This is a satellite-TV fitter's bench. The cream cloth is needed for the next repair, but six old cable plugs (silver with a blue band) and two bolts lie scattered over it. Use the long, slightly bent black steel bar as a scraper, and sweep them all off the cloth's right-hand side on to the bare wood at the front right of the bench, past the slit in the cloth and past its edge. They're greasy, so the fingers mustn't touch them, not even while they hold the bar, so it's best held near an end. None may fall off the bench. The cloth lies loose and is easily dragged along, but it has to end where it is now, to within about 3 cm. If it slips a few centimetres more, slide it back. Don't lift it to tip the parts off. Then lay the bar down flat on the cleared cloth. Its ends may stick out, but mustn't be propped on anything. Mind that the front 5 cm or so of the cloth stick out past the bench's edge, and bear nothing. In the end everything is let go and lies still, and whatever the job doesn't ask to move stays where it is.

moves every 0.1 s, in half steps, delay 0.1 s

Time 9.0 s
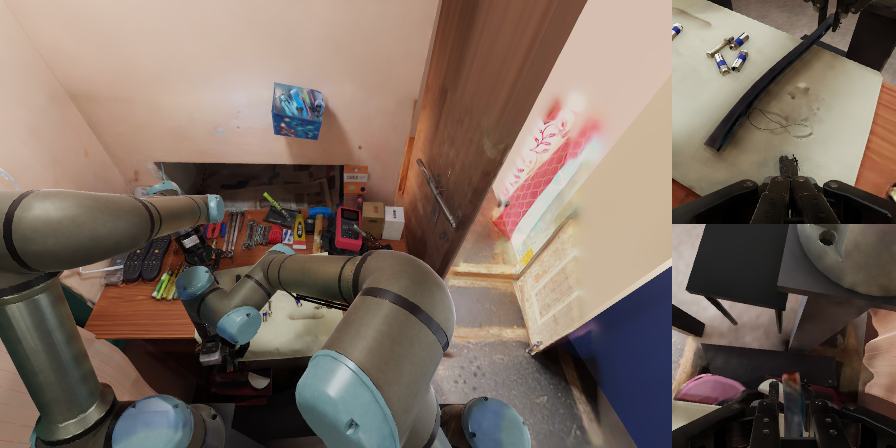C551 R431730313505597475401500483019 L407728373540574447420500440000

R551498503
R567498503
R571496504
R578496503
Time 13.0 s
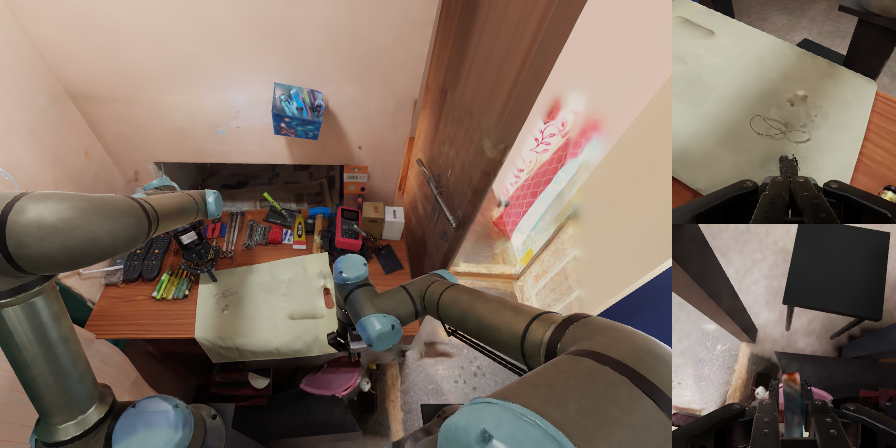C551 R509726319504597475401500483019 L406723373541574446421500439006

R357494503500504500490 L471398542502482500526
R344502503500504500490 L470404544500478498540
R344502505500504500490 L474416539500480498535
R361504504 L480442528500486500531
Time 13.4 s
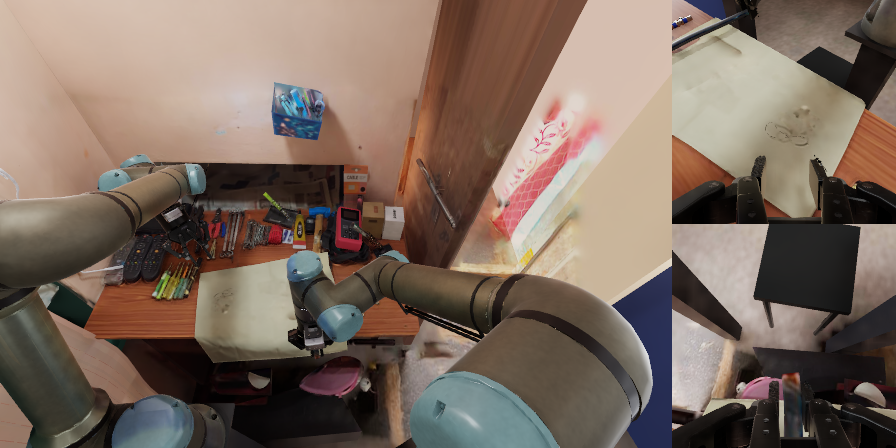C551 R483725320504597475401500485019 L402706380547574451428500431044

R378506502500504500490 L484458521502490500519
R421520500 L494480509502496500509
R454532501 L497488505
R485534500 L500496502
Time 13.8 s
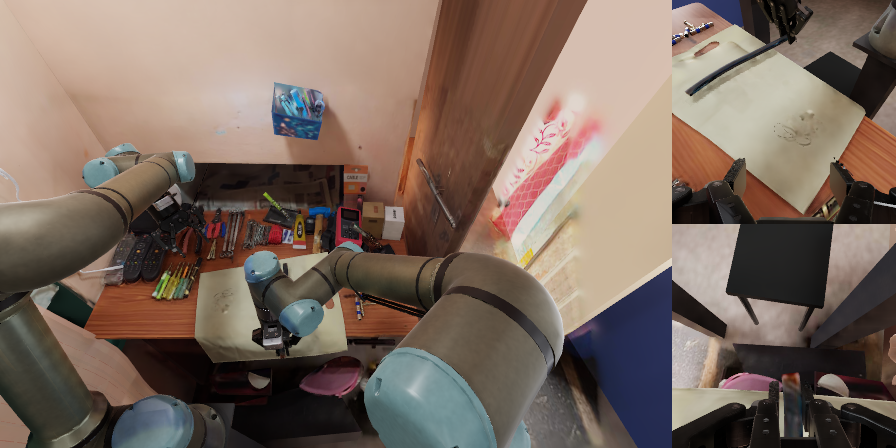C551 R464727320504597475401500487019 L399699383549574454432500427070

R492524500
R496510499
R499506498
hold
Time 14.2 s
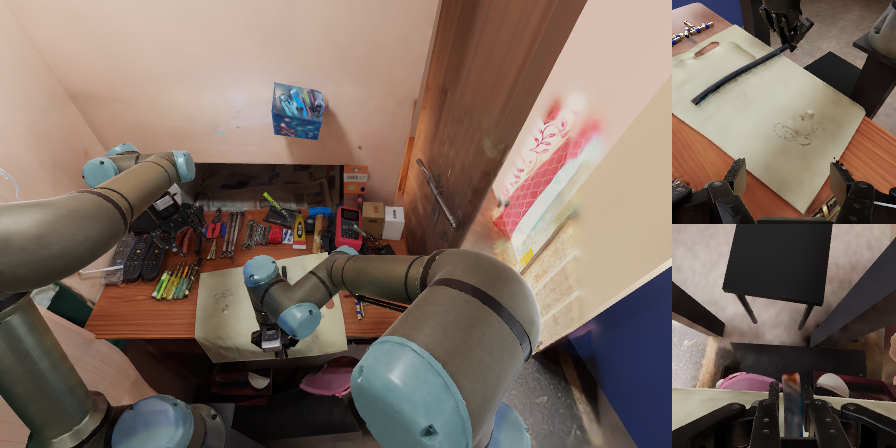C551 R463731321503597475401500487019 L399699383549574454432500427070

hold
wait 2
R499502498500500500520
R498502500500500500520
R500500500500500500528
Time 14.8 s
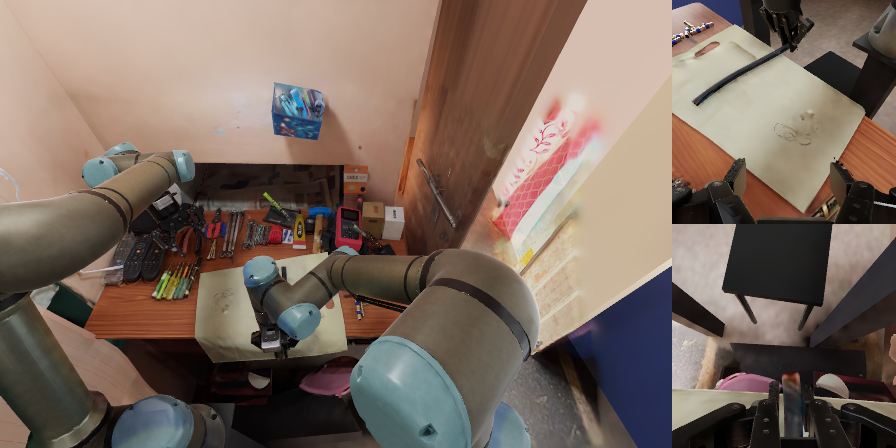C551 R462731320503597475401500487022 L399699384549574455432500427070

R500498500500500500522
R500482500500500500512
R500468502
R502438507504500499509
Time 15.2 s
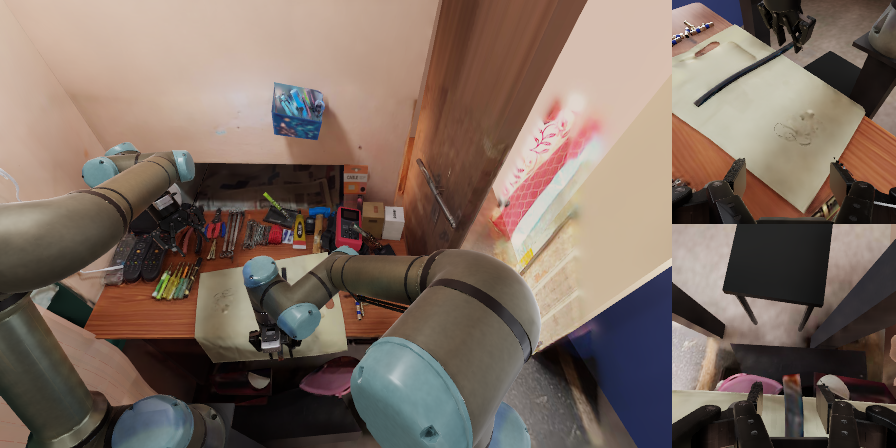C551 R463730320504597475401501487049 L399699384549574455432500427070

R508420510509500498506
R525396525522498493514
R538388537534498488509
R552386548543496484513
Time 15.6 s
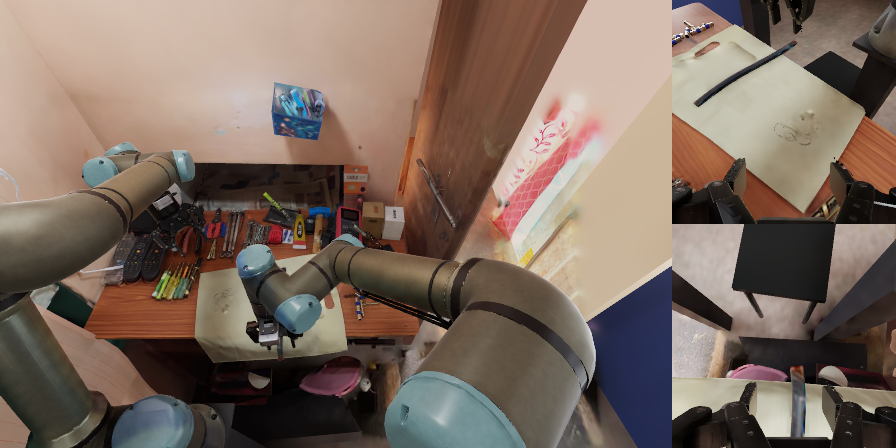C551 R465715323507598483401504487060 L399699384549574455432500427070

R553390553546496483506
R548408547541496486508
R540420539536498487500
R528446526525500492505
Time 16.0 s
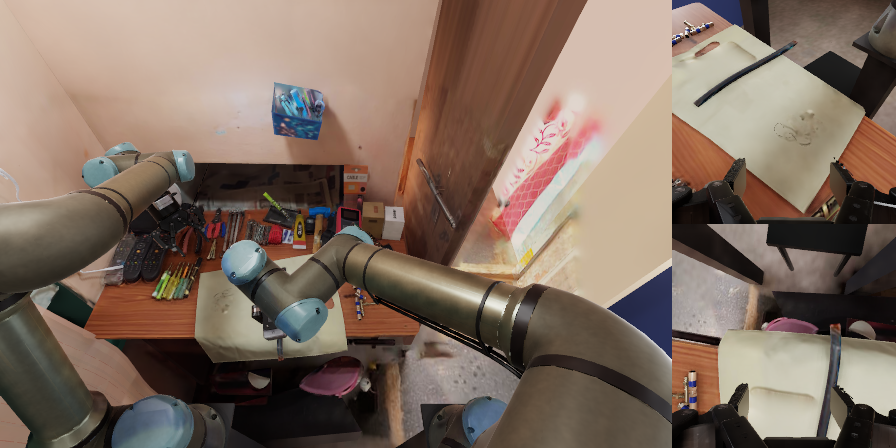C551 R474696332516598510402518488071 L399699384549574455432500427070

R522460518518500494500
R510480511509500498500
R505492503
hold
